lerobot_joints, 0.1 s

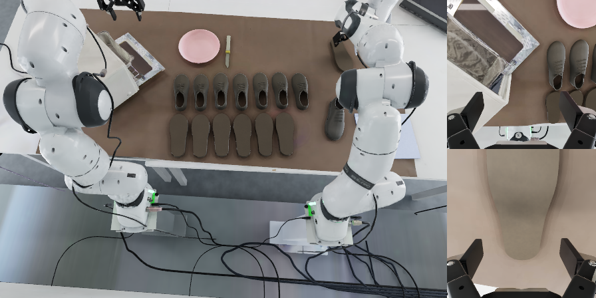R joints 15 35 -28 -91 27 131 144, 737 -486 63, 20 4 -98, -24 97 -1, 86. L joints -4 2 1 -90 -2 89 1, 555 409 332, -8 -3 -100, 0 -100 3, 88. Camera -180 20 1085, 33 2 -94, 6 -100 0
{"right_j1.pos": 15.2, "right_j2.pos": 34.5, "right_j3.pos": -28.5, "right_j4.pos": -90.6, "right_j5.pos": 27.0, "right_j6.pos": 131.4, "right_j7.pos": 144.2, "right_grip.pos": 97, "left_j1.pos": -3.9, "left_j2.pos": 2.3, "left_j3.pos": 0.5, "left_j4.pos": -89.7, "left_j5.pos": -2.3, "left_j6.pos": 88.7, "left_j7.pos": 0.7, "left_grip.pos": 100}

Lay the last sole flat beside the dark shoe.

{"right_j1.pos": 14.7, "right_j2.pos": 36.0, "right_j3.pos": -27.7, "right_j4.pos": -91.5, "right_j5.pos": 28.4, "right_j6.pos": 133.7, "right_j7.pos": 142.8, "right_grip.pos": 98, "left_j1.pos": -3.9, "left_j2.pos": 2.3, "left_j3.pos": 0.5, "left_j4.pos": -89.7, "left_j5.pos": -2.3, "left_j6.pos": 88.7, "left_j7.pos": 0.7, "left_grip.pos": 100}
